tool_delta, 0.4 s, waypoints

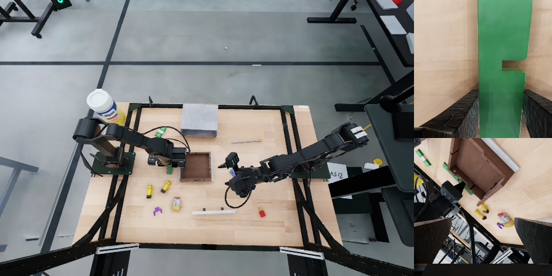R 73 762 160, -76 64 12, 38 58 -72, 80. L -195 908 246, 0 100 -1, 100 0 -8, 27. Camera 920, 0 92 40, 100 0 0

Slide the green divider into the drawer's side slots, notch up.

R500500500 L500500494500500500473
